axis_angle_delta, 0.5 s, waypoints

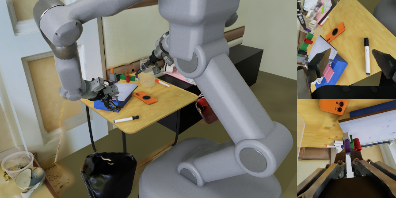R 433 -67 156, 67 23 -71, -32 95 0, 12. L 271 193 138, 9 -83 -54, -72 33 -61, 82. Camera -568 827 713, 62 -62 -48, -70 -71 0

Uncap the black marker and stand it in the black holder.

right position: -1.6 -0.5 2.1; rotation: 0.06 0.76 -0.65 0.1; gripper: 3.0
left position: 1.9 1.3 -3.8; rotation: 0.50 0.86 -0.08 19.5; gripper: 3.7
